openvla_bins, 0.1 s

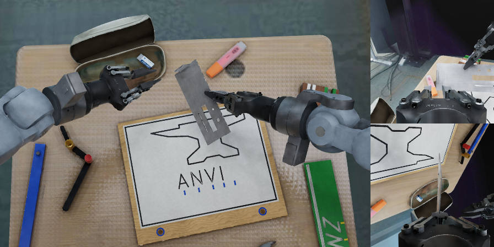R 51 -65 1215, -76 -25 60, -64 15 -75, 2. L -65 -100 1205, 76 -28 58, 45 88 -17, 21. Camera 1324, 0 -29 -96

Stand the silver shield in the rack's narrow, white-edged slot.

134 128 129 128 134 130 0 123 133 129 124 124 124 54
